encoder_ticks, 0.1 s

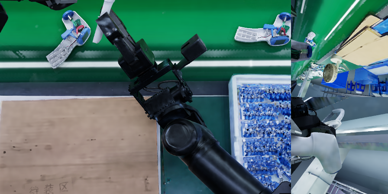R joints -20 -7 45 -68 -86 -16 42, 526 56 216, 62 59 52, 67 -4 -74, 40. L joints -39 18 -11 -72 145 42 68, 593 93 266, 40 -75 -52, 43 -35 83, 99. Camera 145 -5 841, 33 -2 -94, -1 -100 1
1825,1964,2563,1271,1067,1866,2528,40,1603,2250,1923,1225,3695,2527,2817,99

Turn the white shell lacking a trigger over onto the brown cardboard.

1825,1963,2563,1271,1066,1866,2528,21,1580,2224,1899,1276,3661,2536,2776,69
